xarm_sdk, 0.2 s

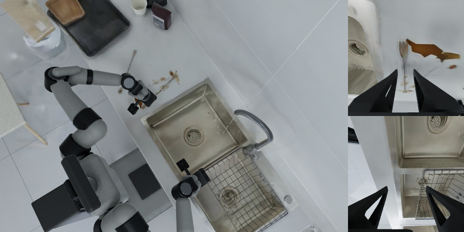R 313 -178 253, 2 0 -100, 100 1 2, 89. L 357 295 193, 21 5 -98, -26 97 0, 36. Camera 223 -163 1567, 14 22 -97, 85 -53 0
right.set_servo_cartesian([312.7, -177.7, 253.4, 178.9, -0.2, 90.5])
right.set_gripper_position(842)
left.set_servo_cartesian([356.6, 294.5, 193.3, -179.9, 12.3, -165.1])
left.set_gripper_position(340)

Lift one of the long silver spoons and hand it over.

right.set_servo_cartesian([314.7, -176.6, 254.5, 178.9, -0.2, 90.6])
left.set_servo_cartesian([357.7, 293.5, 181.8, -179.9, 11.9, -165.6])
